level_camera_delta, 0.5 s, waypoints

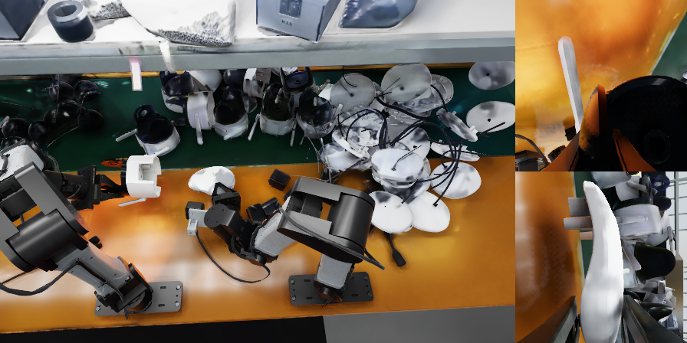R -97 756 388, -34 34 87, 5 -92 38, 30. L -348 722 366, 59 76 26, -5 -29 96, 18. Camera 829, 1 86 51, 100 -1 0

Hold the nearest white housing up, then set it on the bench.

R500520497501501496470 L486492505506496489482
